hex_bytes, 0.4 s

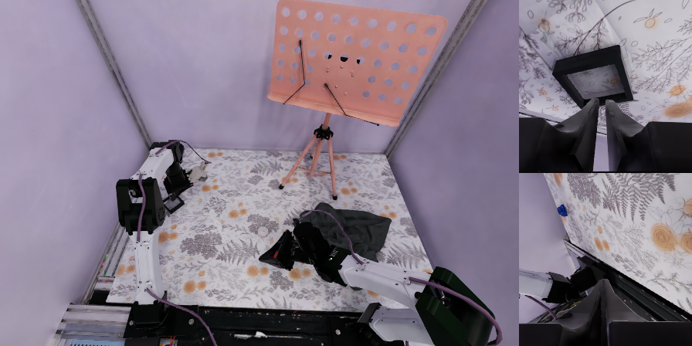R 22 761 287, -73 58 37, 52 81 -26, 0. L -336 822 552, -1 100 0, 50 0 -87, 6. Camera 875, 1 77 64, 100 -1 0

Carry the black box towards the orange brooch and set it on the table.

8027F27FE80E8037FAFFF82576682283C82B5AD723
